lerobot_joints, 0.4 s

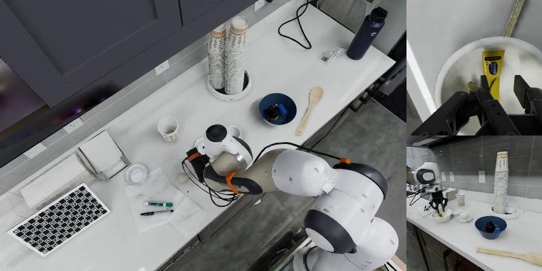R joints 7 8 -1 -132 -2 141 112, 524 57 61, 0 1 -100, 97 -25 0, 35. Camera 202 323 1241, 36 -25 -90, -63 -77 -5
{"j1.pos": 7.2, "j2.pos": 8.0, "j3.pos": -1.3, "j4.pos": -131.8, "j5.pos": -2.0, "j6.pos": 141.1, "j7.pos": 112.3, "grip.pos": 40}

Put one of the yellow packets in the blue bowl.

{"j1.pos": 7.2, "j2.pos": 13.0, "j3.pos": -1.1, "j4.pos": -133.3, "j5.pos": -2.2, "j6.pos": 147.7, "j7.pos": 111.5, "grip.pos": 40}
